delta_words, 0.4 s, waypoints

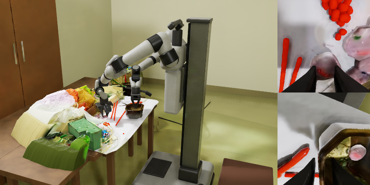R -21 781 1864, 0 99 -14, -1 -14 -99, 24. L -223 808 1758, 0 100 1, -94 1 -34, 24. Camera 831, 0 34 94, 100 0 0

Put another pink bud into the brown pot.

R up 38 away 9 tipaway 1 open 2 L right 41 up 63 away 11 ccw 19 close 16
